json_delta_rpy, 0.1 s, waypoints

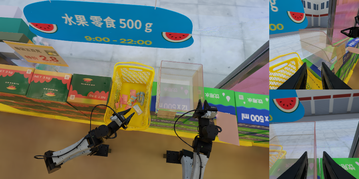R 302 -337 479, 100 1 -1, 1 -100 -6, 29. L 213 55 468, 72 -69 5, -69 -72 0, 29. Camera 0 4 1408, 35 4 -94, 9 -100 -1

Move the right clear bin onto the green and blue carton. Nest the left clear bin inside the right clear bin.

{"right": {"position": {"x": -19.8, "y": -1.9, "z": 29.9}, "rotation": {"roll": 0.3, "pitch": 1.2, "yaw": -0.2}}, "left": {"position": {"x": 0.3, "y": 0.3, "z": 1.0}, "rotation": {"roll": -0.2, "pitch": -0.2, "yaw": 0.6}, "grip": 0.30}}
